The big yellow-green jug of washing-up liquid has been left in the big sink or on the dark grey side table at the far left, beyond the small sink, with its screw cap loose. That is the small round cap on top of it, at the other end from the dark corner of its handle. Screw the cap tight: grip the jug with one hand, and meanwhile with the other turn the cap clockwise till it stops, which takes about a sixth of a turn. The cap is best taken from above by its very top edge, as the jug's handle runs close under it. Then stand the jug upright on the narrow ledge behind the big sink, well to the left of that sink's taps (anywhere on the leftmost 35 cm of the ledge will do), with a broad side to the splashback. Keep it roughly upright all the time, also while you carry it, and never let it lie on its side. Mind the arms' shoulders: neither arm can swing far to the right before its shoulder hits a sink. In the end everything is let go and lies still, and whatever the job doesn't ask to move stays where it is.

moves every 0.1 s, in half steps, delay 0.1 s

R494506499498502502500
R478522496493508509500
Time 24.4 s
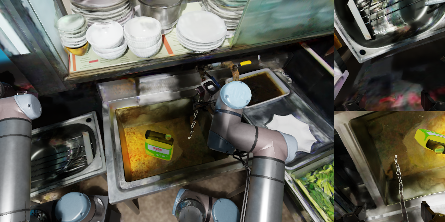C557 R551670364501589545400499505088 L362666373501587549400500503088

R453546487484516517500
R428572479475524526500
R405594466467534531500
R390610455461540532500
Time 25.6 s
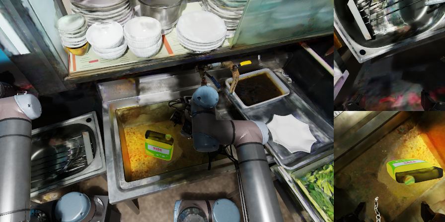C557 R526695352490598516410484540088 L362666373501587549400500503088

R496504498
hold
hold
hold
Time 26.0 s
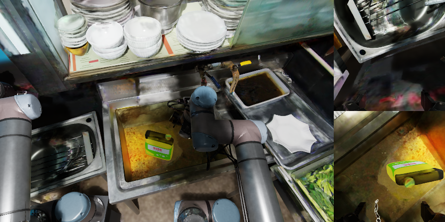C557 R525696352490598514410485541088 L362666373501587549400500503088

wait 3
R498500502500506502500
R496504504498512502500
R491506505496520504500
R485510507494526503500
R481512510491534505500
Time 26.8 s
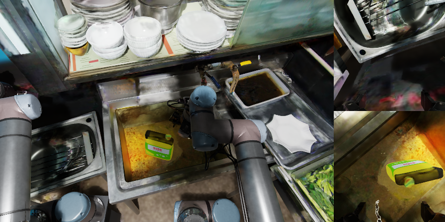C557 R525696352490599514412485545088 L362666373501587549400500503088

R477516512489542505500
R473518513487548507500
R469520513487556507500
R465524513485560507500
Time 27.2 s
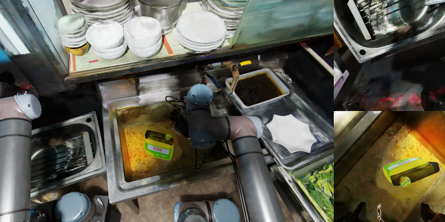C557 R522698353490599511421485560088 L362666373501587549400500503088

R462526514483564504500
R458528514483568504500
R456530514481572504500
R454532514482574502500
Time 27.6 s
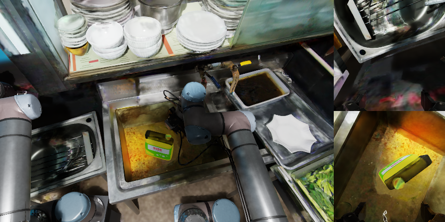C557 R518701355490599507440488579088 L362666373501587549400500503088

R455532512482574502500
R453534511482574500500
R453534509482574500500
R453536509484572498500
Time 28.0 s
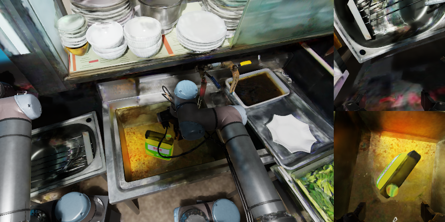C557 R512705356490600503467494594088 L362666373501587549400500503088

R453536507484570498500
R455534506484568496500
R457534506486564497500
R459532504486560495500
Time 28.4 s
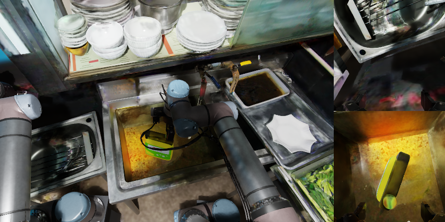C557 R507709357491600498496501600088 L362666373501587549400500503088

R464528502488554495500
R468526503490546495500
R472522501492540497500
R478518502494532497500
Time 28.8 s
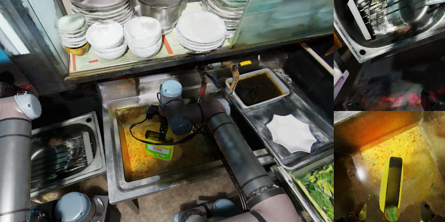C557 R502712358493600495519506598088 L362666373501587549400500503088

R484514500496522498500
R488508501496514498500
R492504501498508500500
R496502500
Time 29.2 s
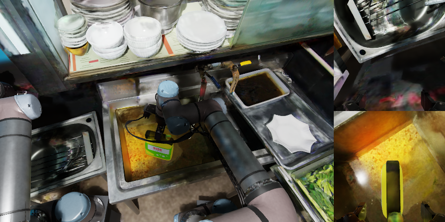C557 R500714358493600494530508595088 L362666373501587549400500503088

hold
hold
hold
hold
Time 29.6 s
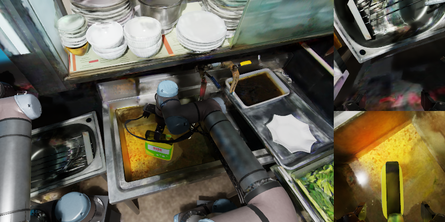C557 R500714358493600494531508595088 L362666373501587549400500503088

hold
R500530500500498500500
R496580498498494502500
R494604497498492504500
R496592498498494502500
R498566498
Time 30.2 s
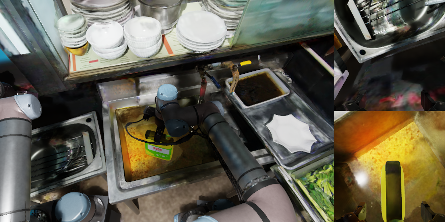C557 R499721358492599493530509595088 L362666373501587549400500503088

R500538498
R500518500
R500508500
hold
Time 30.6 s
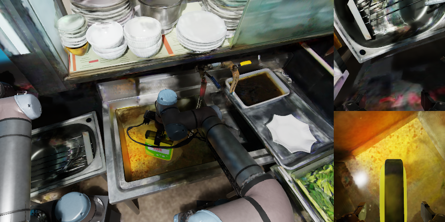C557 R499727357492599492529510595088 L362666373501587549400500503088

hold
hold
hold
hold
R500498500500500500460
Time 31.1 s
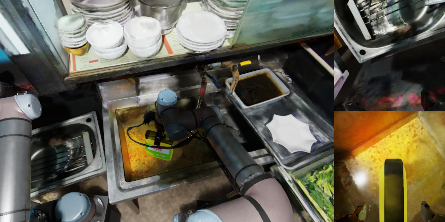C557 R499728357492599492528510595087 L362666373501587549400500503088

R500498500500500500460
R500498500500500500460
hold
R500498500500500500460
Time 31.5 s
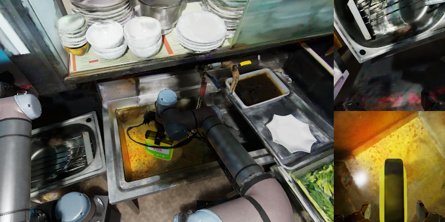C557 R499728357492599492528510595069 L362666373501587549400500503088

R500500500500500502460
R500500500500500502460
R500500500500500502460
R500500500500500500461
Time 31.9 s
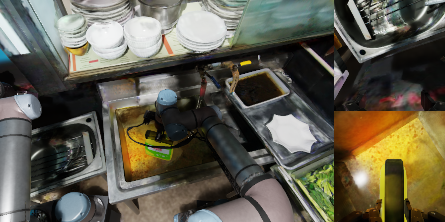C557 R499727357492599492528510595034 L362666373501587549400500503088

R500502500500500500471
R500502500500500500471
R500502500500500500471
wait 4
R500496502
R498490504502498500490
R501474494
R503458486
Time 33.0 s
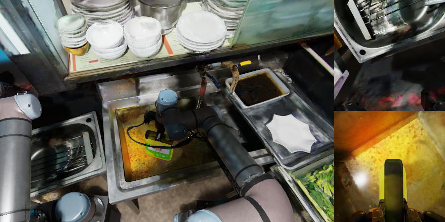C557 R499727357491599492528510595030 L362666373501587549400500503088

R512438461
R520424440
R517398429502490500490
R513376425504482502490
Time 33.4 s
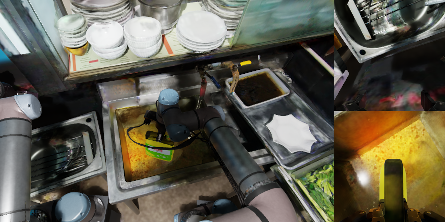C557 R500721353491599492527510596030 L362666373501587549400500503088

R502354436506470503490
R491338447508460503490
R482328460510452503490
R475324471510446503490
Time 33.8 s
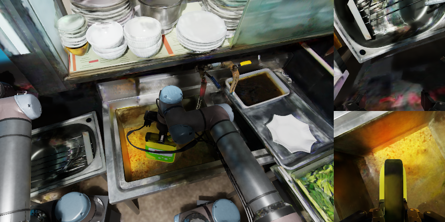C557 R501706345491599493517508598030 L362666373501587549400500503088

R470320479510442503490
R477362486508456501490
R475362489508454501490
R477374492508458501490
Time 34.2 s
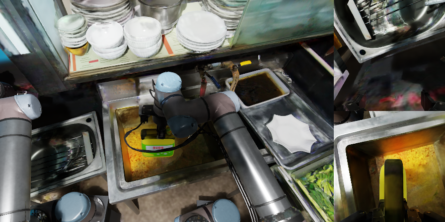C557 R498686342491599495495505600030 L362666373501587549400500503088

R475374491508458501490
R479388494508462501490
R480404494506468501490
R486432497504478500490
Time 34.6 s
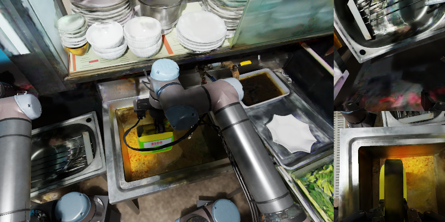C557 R495672341492600496478502598030 L362666373501587549400500503088

R492456497504486500490
R496474500502492500490
R498486500
R498490500
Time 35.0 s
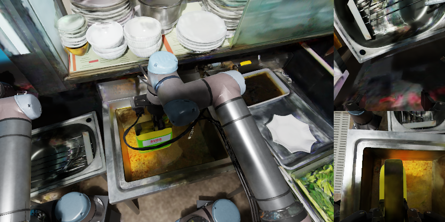C557 R494666341492600497471501596030 L362666373501587549400500503088

R498494502
R498494502
hold
hold
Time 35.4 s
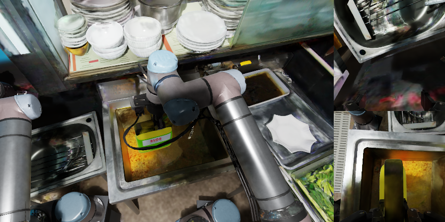C557 R494665341492600497471501596030 L362666373501587549400500503088

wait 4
R480500498
R427498491
R352498473
R274498445
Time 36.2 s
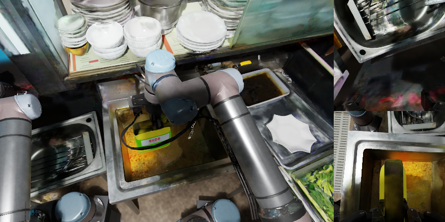C557 R491664341492600497471501596030 L362666373501587549400500503088

R302500448
R271504417
R273510397
R299512398
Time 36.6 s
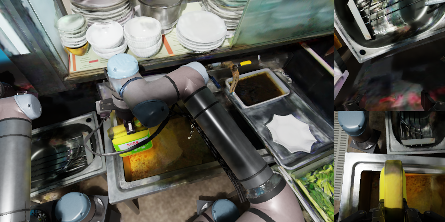C557 R466664334492600497471501596030 L362666373501587549400500503088

R353510419
R409506447
R451504471
R477500486
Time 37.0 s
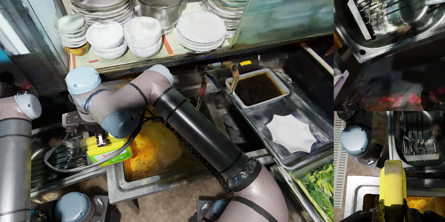C557 R447666324492600497471501596030 L362666373501587549400500503088

R489500493
R494500497
hold
hold
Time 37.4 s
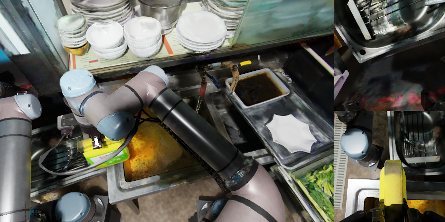C557 R444666323492600497471501596030 L362666373501587549400500503088

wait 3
R502502502500498502490
R502504500
R502506500500498504490
R502504498
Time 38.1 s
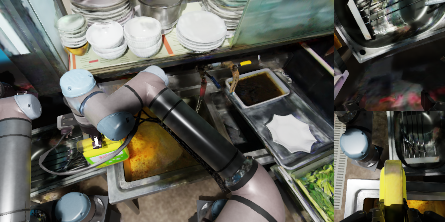C557 R444666323492600497470500595030 L362666373501587549400500503088

R502504498
R500506498500500504490
R500506498499500506490
R500506498
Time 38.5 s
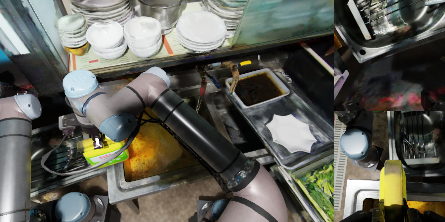C557 R444667323490599497470500595030 L362666373501587549400500503088

R500506498
R500506498500500504490
R500506498500498504490
R500504498
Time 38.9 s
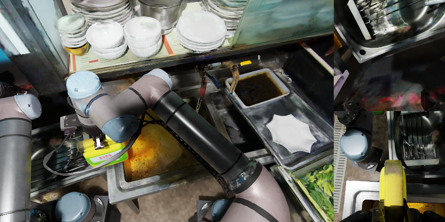C557 R444667323488599497470499595030 L362666373501587549400500503088

R500506498
R500506498
R500506498
R500506498
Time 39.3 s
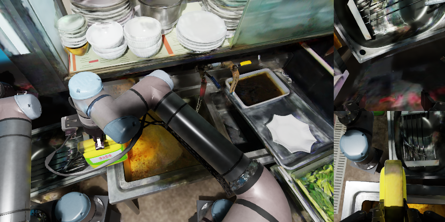C557 R444668323487599497469499595030 L362666373501587549400500503088

R500506500
R500506500
R500506500
R500506498
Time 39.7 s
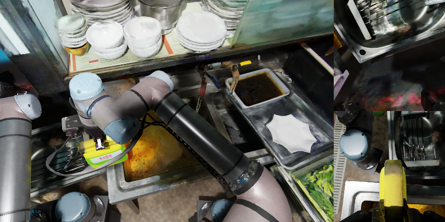C557 R444669323487599497469499595030 L362666373501587549400500503088

R500506498
R500506498
R500506498
R500506498
